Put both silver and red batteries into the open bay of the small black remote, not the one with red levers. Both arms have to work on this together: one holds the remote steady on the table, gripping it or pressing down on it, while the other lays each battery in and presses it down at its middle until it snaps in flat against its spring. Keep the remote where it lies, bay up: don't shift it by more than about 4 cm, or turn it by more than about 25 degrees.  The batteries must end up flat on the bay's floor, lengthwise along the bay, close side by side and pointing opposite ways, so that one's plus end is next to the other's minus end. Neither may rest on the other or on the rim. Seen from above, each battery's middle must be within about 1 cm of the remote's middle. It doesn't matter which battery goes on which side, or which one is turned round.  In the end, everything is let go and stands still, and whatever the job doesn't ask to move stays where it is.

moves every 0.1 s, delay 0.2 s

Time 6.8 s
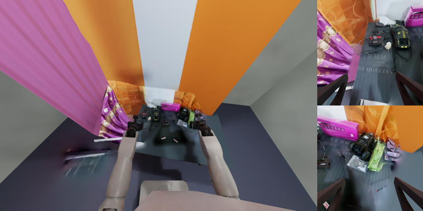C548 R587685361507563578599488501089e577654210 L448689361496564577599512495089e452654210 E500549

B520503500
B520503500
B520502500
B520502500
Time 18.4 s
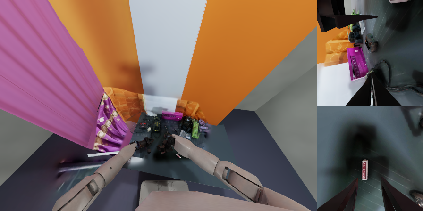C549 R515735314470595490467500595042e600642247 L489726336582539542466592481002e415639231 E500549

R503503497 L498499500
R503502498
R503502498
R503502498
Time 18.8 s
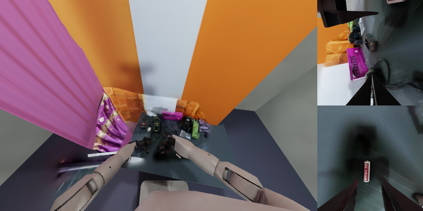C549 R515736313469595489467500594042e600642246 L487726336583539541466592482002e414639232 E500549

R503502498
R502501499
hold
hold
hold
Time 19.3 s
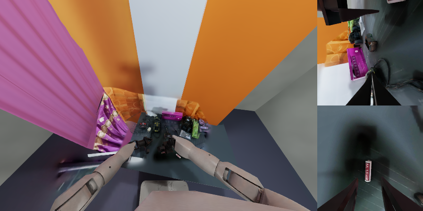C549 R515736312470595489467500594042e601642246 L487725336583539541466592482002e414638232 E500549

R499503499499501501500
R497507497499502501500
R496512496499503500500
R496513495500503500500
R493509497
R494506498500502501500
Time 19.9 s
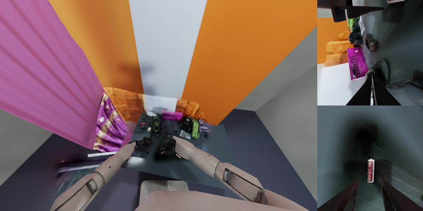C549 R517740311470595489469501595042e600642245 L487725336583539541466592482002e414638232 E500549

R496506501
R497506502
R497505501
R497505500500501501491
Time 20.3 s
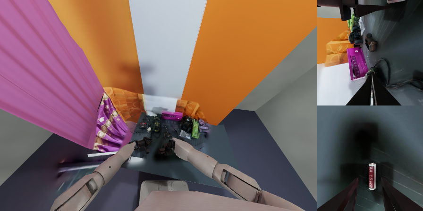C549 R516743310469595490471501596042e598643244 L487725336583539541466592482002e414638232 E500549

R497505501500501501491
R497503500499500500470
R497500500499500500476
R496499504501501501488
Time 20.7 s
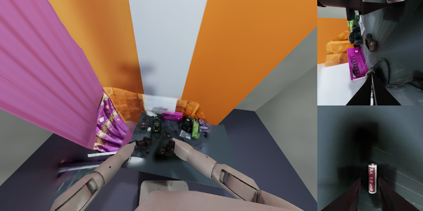C549 R516746309469595489471502596026e597644244 L487725336583539541466592482002e414638232 E500549

R495499505
R495499505
R495499505
R495499505502501501504
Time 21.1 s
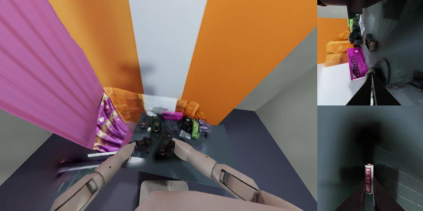C549 R516746308470594487471504596013e597644243 L487725336583539541466592482002e414638232 E500549

R495499506
R495499506
R495499506
R495499505
R495499505
R495499505
R495499505
R496493509504501501500 L504501501500498500500
R497487512506502502500 L509501502500496500500
R501478517508504502500 L516503503500493500500
R506474521509505502500 L522502504500490500500
R515478526508505500500 L529504501500490499500
R515480530507505499500 L531504499500490498500
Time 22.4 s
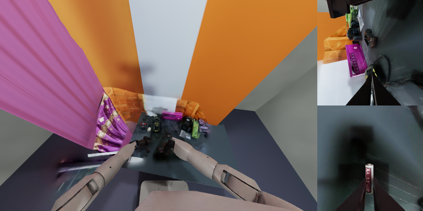C549 R512739313465594497474494596013e598644243 L488726339579540547465592480002e416640231 E500549

R511482530506505500500 L526504500499490499500
R509483531505505499500 L524503502499490499500
R510484536504505497500 L525503504500489499500
R512485540504505497500 L526503505500489500500
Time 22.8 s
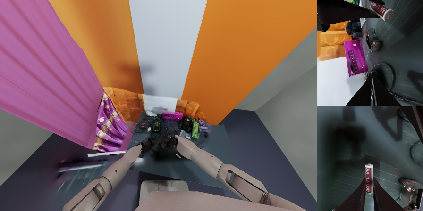C549 R518733322466594506480486597013e603642243 L498728340572540557469592475002e423644227 E500549

R508489529503504498500 L520502500499494499500
R508493527500504495500 L519502501499494499500
R509496530497504492500 L520503506500491500500
R506497528497503492500 L517503506500491500500
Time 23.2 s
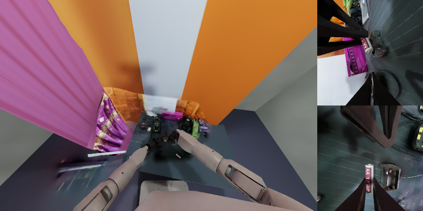C549 R524729336471595513486483597013e602640249 L508728341565539565473592472002e431647225 E500549

R502493532499503493500 L519505503499494499500
R502495529498503493500 L517506503499495499500
R503498525498503493500 L513506505499495500500
R501499520498502494500 L511504505500497500500
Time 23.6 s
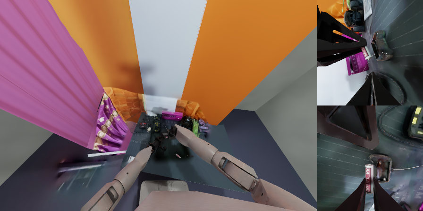C549 R528729345483598509488489599013e597638257 L513729344558539572475592470002e438649224 E500549

R500500515497502495500 L509503505500498499500
R500501512497501495500 L506502506
R499500511498501496500 L505501505500498500500
R498499508 L504500504
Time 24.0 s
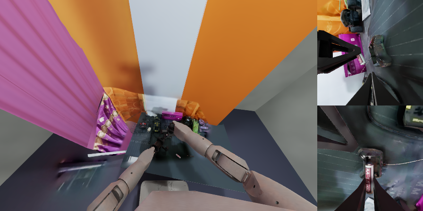C549 R530730352491599505490494599013e590636264 L516732345555540573477592468002e443650225 E500549

R497500506499501498500 L504500503
R499502505498501497500 L503501503
R499503506498501496500 L503501504
R497500506499500497500 L503501504
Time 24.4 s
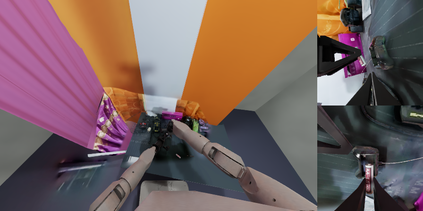C549 R531731354495600503491496600013e587634268 L518732346554540574477592468002e445650226 E500549

R496499505 L504500503500499500500
R497499503 L503500501
R498500501
hold
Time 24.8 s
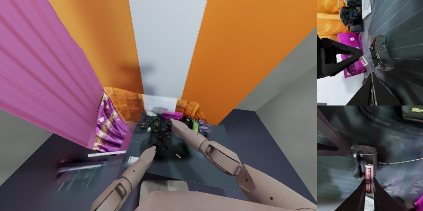C549 R531732356499600502491498600013e583633270 L518733347553540575477592468002e446650227 E500549

R498498501
R498498501
R498498501
R498499501
R498499501
R498499501
R499499501
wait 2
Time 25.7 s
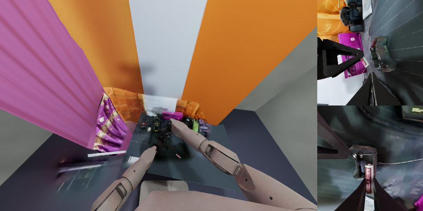C549 R530732356499600502491498600013e583633270 L519732347553539575477592468002e447650227 E500549

L502500502500498500500
L504502503
L506505503500497499500
L505507503500497499500
L504507503
L502507503501498500500
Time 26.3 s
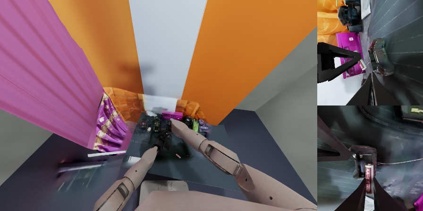C549 R530732356499600502491498600013e583633271 L521735347551540576478592467002e450650228 E500549

L500508503
L500509500
L500509500
L499507500
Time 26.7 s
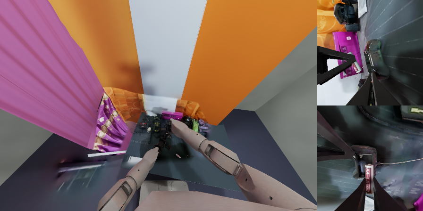C549 R530732356499600502491498600013e583633271 L521738348549540578479592466002e453650229 E500549

L499507500
L498509498
L498509497
L497509497497500501500
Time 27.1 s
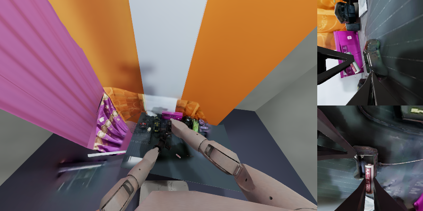C549 R530732356499600502491498600013e583633271 L521739348549536579481593469002e455650230 E500549

L497509497497500501500
L497509497497500502500
L497509497497500502500
L497509497497500502500
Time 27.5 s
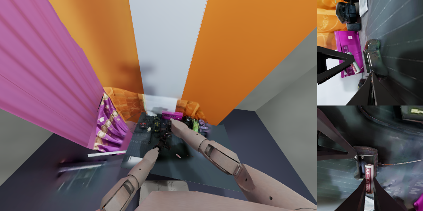C549 R530732356499600502491498600013e583633271 L521739348550535579481594470002e456650231 E500549

L497509497497500502500
L496509497497500502500
L496509497497500502500
L497509496497500502500
L496509496497500502500
L496509496497500502500
R501501500 L496509497497500502500
R502502501 L496509497497500502500
R503504501 L496509497497500502500
R502504501500499500500 L496509496497500502500
R501505500 L496509496497500502500
R501505501 L496509496497500502500
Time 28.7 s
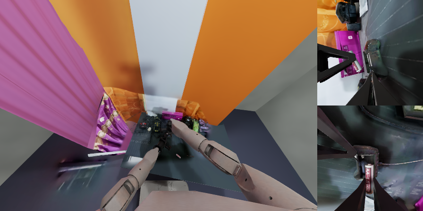C549 R536738352499600501490499600013e587638267 L526743344549535580482594470002e461655226 E500549

R501505501 L497509497497500502500
R500504501 L496509497497500502500
R500502501 L496509496497500502500
L496509496497500502500
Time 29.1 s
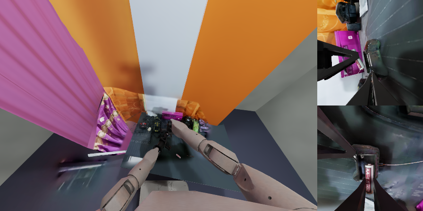C549 R536740352500600501490499599013e586638267 L526743344549535580482594470002e461655226 E500549

L496509496497500502500
L497509497497500502500
L497509497497500502500
L496509497497500502500
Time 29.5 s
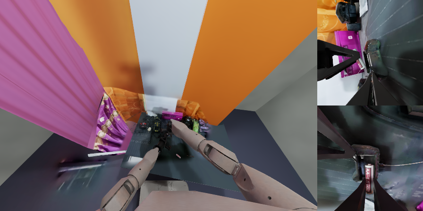C549 R536740352500600501490499599013e586638267 L526743344549535580482594470002e461655226 E500549

L496510496497500502500
L496510496497500502500
R500502500 L497509496497500502500
R500505500 L496510496497500502500
R500506500 L496510496497500502500
R499505500 L496509496496500502500
R494503500 L496510496496500502500
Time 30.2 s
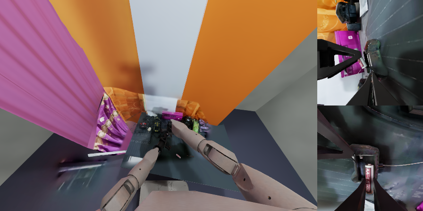C549 R537741352500600502489498599013e585638267 L526743344549535580482594470002e461655226 E500549

R490501500 L497510496497500502500
R487499499 L496509496497500502500
R488499499 L496509496497500502500
R492500499 L496510496497500502500
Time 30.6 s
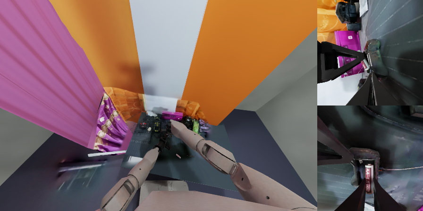C549 R535742352499600501489499599013e583638268 L526743344549535580482594470002e461655226 E500549

R494501499 L497509496497500502500
R498501499 L496509496497500502500
R502502499 L496509496497500502500
R502502499499500500514 L496509497497500502500
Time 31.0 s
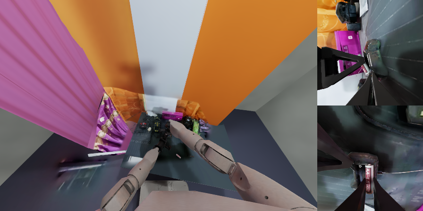C549 R533742352500600502489498599013e581638268 L526743344549535580482594470002e461655226 E500549

R501501499499500500508 L496509497497500502500
L496509496497500502500
L496510495497500502500
L496510496497500502500
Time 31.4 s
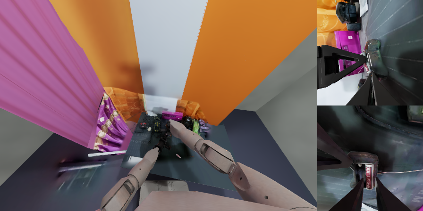C549 R534743353500600501489499599021e581638268 L526743344549535580482594470002e461655226 E500549

L496509496497500502500
R500497499 L496510496497500502500
R500493499 L496510496497500502500
R498492498 L496509496497500502500
R497494498 L496510496497500502500
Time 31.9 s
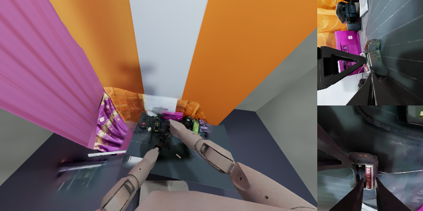C549 R532741352499600501489499599021e581637268 L526743344549535580482594470002e461655226 E500549

R502498499500500499488 L496510496497500502500
R504500499500500499488 L496510496497500502500
R504501499 L496510496497500502500
R504501499 L496510496497500502500
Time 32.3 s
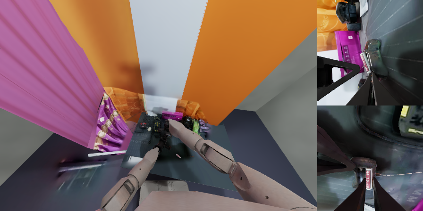C549 R529739352498600501488498599010e582637268 L526743344549535580482594470002e461655226 E500549

R504501499 L496510496497500502500
R504501499 L496510496497500502500
R504504498 L496510496496500502500
R504507498 L496510495496500502500
R503508498 L496510495496500502500
R502509498 L496510496497500502500
R501509497 L496509497497500502500
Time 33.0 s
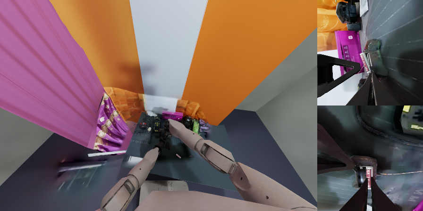C549 R531740352499600501489499599006e582637268 L526743344549535580482594470002e461655226 E500549

R499508497 L496509496497500502500
R498508497 L496510496497500502500
R499510496 L496510496497500502500
R499511496 L496510496497500502500
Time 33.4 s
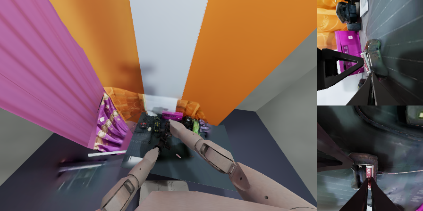C549 R533742352500600501489499599006e581637268 L526743344549535580482594470002e461655226 E500549

R499512495 L496510496497500503500
R499513494 L495510496497500503500
R499515493 L495510496497500502500
R500500500500500500500 L496510496496500502500
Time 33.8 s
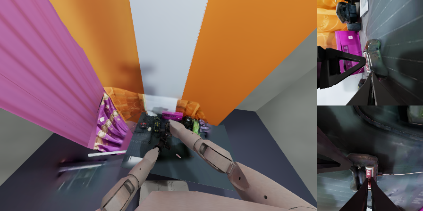C549 R533743353500600501489499599006e579637269 L526743344549535580482594470002e461655226 E500549

R500500500 L496510496496500502500
R500501499 L496510496497500502500
R499502498 L496510496497500502500
R500496498 L496510496497500502500
R499489498 L496510496497500503500
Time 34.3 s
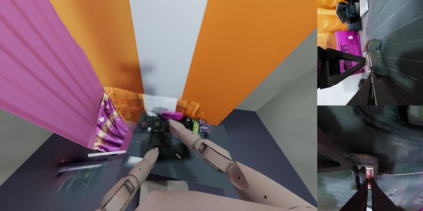C549 R533743353500600500490500599006e579637269 L526743344549535580482594470002e461655226 E500549

R499483498 L496510496496500503500
R505481500 L496510496496500502500
R506486501 L496510496497500502500
R505491500 L496510496497500502500
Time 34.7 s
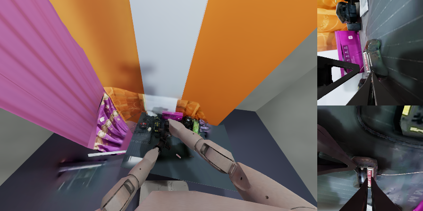C549 R530738352498600500488499599006e582637268 L526743344549535580482594470002e461655226 E500549

R503496499 L495510495497500502500
R503499500 L495510496497500502500
R502501499 L496510496497500502500
R502501499 L496510496497500502500
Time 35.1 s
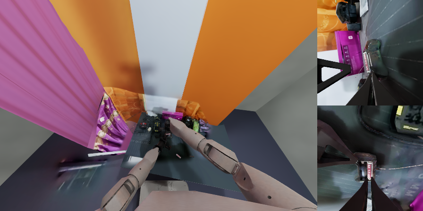C549 R530734352498600501489499599006e586637268 L526743344549535580482594470002e461655226 E500549

R503501499 L495510496497500502500
R503501499 L495510496497500502500
R503501499 L495510496497500502500
R502501499 L495510496497500502500
R502501499 L495510496497500503500
R502501499 L495510496497500503500
R502501499 L496510496497500502500
L496509496496500502500
L496510496496500502500
L496510496497500502500
L496509497497500502500
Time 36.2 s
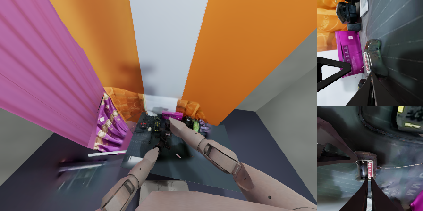C549 R531734352499600501489499599006e586637268 L526743345549535580482594470002e461655226 E500549

L495510496497500502500
R500497499499496499500 L495510496497500502500
R500493497499493499500 L496510496497500502500
R502490494501487499500 L496509496497500502500
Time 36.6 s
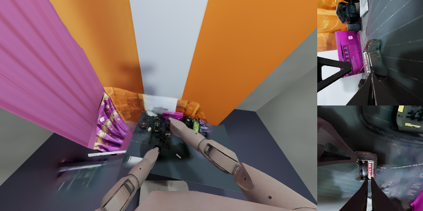C549 R531734351500600500488500599006e587637268 L526743345550535579482594470002e461655226 E500549

R505489493502483498500 L495510496497500502500
R510493487502479497537 L495510496497500502500
R513496483502475497537 L496509496497500502500
R514498479503472497523 L495510496497500502500
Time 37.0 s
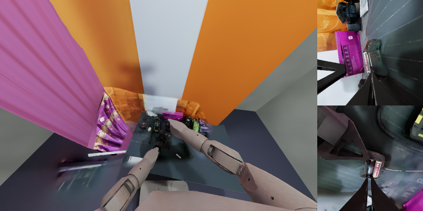C549 R532732347502600501469500595013e593637267 L526743345550535579482594470002e461655227 E500549

R515499478503472497505 L496510496497500502500
R514498478503472497500 L496509496497500502500
R514498479503471497500 L496510496497500502500
R513497480504470497500 L495510496497499503500
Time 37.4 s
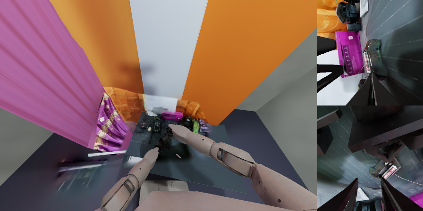C549 R536732337506600505434500575041e605635264 L526743345550535579482594470002e461655227 E500549

R513497481504471498500 L496509496497499502500
R513497480503471498500 L495509497497500502500
R514498480503471498500 L495510497497500502500
R513500480504471499500 L495510496497500502500
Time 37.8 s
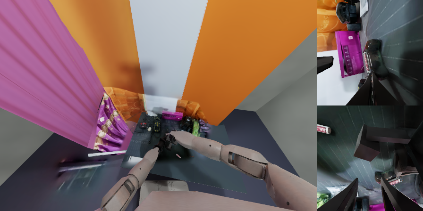C549 R540732327505599513408500540041e617631262 L526743345550535580482594470002e461655227 E500549

R513502479504472500500 L495510496497500502500
R513503478504472501500 L495510496497500502500
R513504478504471501500 L495510496496499502500
R514505475503471500500 L495510496496499502500
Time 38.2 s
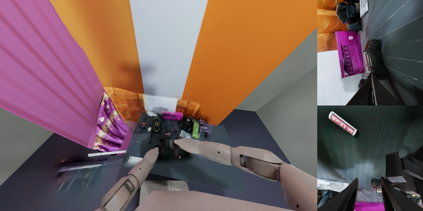C549 R544733318499598521400499498041e628626260 L526743345550535579482594470002e461655227 E500549

R514504477504471500500e522494482 L495510496497500502500
R512504480503474500500e519498479 L495510496497500502500
R513506481503478500500 L495510496497500502500
R510511474500480500500 L495510496497500503500
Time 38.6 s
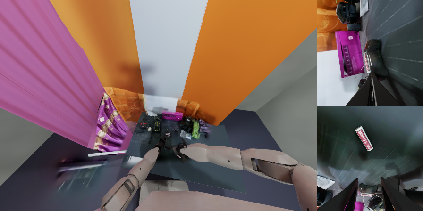C549 R548734310488596525410500456041e637622257 L526743345550535579482594470002e461655227 E500549

R509508482501482501500e510499487 L495510496497500503500
R507506492502485501500e507503484 L495510496497499502500
R507507494502489501500 L496510496497499502500
R505511484499491501500 L496510496497500502500
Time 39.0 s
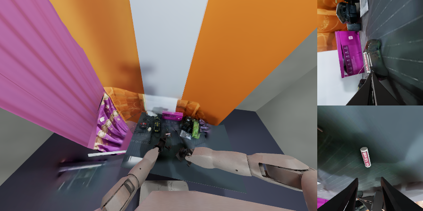C549 R551738301479595523427501432041e642621252 L526743345550535580482594470002e461655227 E500549

R504507491500493500500e502504490 L495510496497500502500
R503503499501496500500e501506488 L495510496497500502500
R503503499 L495510496497500503500
R503505491 L495510496497500503500
